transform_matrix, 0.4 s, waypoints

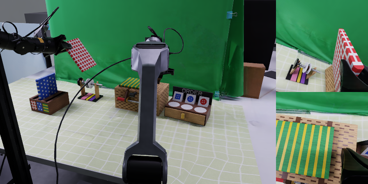R 548 -180 144, 53 4 -85, 7 -100 -1, 0. L 436 204 291, 94 -24 -22, -6 -80 60, 12. Camera -370 -413 490, 87 31 -39, 34 -94 0
right matrix: 0.845 0.073 0.530 0.548 0.058 -0.997 0.044 -0.180 0.532 -0.007 -0.847 0.144; gripper: 0.000
left matrix: 0.322 -0.064 0.944 0.436 0.551 -0.799 -0.242 0.204 0.770 0.598 -0.222 0.291; gripper: 0.012

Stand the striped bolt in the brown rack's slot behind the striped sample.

left matrix: 0.094 -0.091 0.991 0.374 0.176 -0.979 -0.106 0.300 0.980 0.184 -0.076 0.319; gripper: 0.000
